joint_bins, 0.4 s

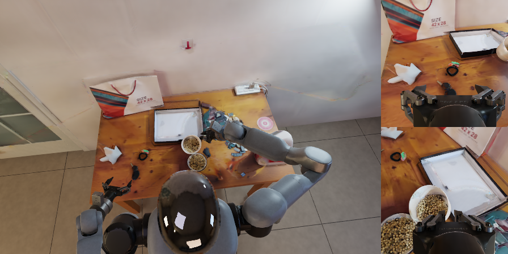R joints -1 33 -54 108 56 -41 -10, 506 -104 146, 41 47 -78, 85 -51 14, 19. L joints 128 -71 -74 -135 -29 32 32, 299 336 162, 77 -24 -59, -28 -96 3, 102. Camera -86 -8 1303, 49 -3 -87, -11 -99 -3

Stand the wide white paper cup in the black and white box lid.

147 136 106 121 137 129 130 45 128 128 128 128 128 128 128 255
